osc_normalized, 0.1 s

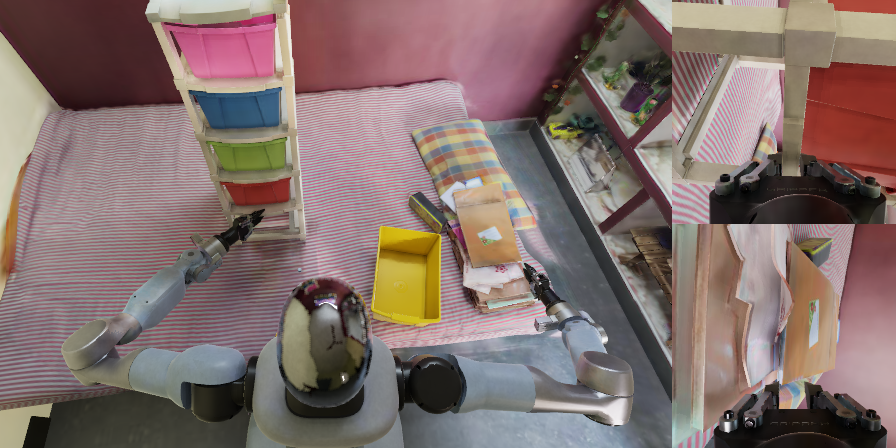R 419 -699 142, 92 11 -37, 34 22 91, 26. L 595 220 221, 75 -65 -13, 19 1 98, 18. Camera -111 -1 1313, 52 -3 -86, -1 -100 2

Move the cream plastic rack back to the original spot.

[0.000, 0.000, 0.000, 0.000, 0.000, 0.000, 0.50, -0.022, 0.001, 0.024, -0.005, 0.015, -0.003, 1.00]
